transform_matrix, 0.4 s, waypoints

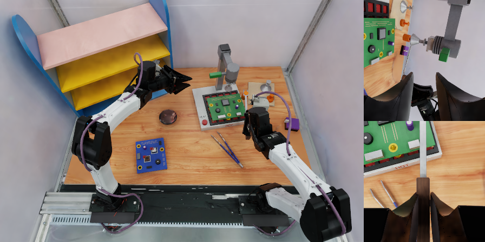R 300 -253 148, 81 -4 -59, -8 -100 -3, 16. L 442 6 268, 59 -74 -31, 20 -24 95, 31. Camera -180 -12 966, 52 4 -85, 2 -100 -4
right matrix: 0.584 -0.080 0.808 0.300 -0.074 -0.996 -0.045 -0.253 0.808 -0.034 -0.588 0.148; gripper: 0.016
left matrix: 0.781 0.199 0.592 0.442 0.625 -0.240 -0.743 0.006 -0.005 0.950 -0.312 0.268; gripper: 0.031

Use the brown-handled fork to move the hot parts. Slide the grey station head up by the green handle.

right matrix: 0.561 -0.052 0.826 0.363 -0.031 -0.999 -0.042 -0.315 0.827 -0.002 -0.562 0.104; gripper: 0.000
left matrix: 0.781 0.199 0.591 0.442 0.624 -0.240 -0.744 0.006 -0.006 0.950 -0.312 0.268; gripper: 0.030
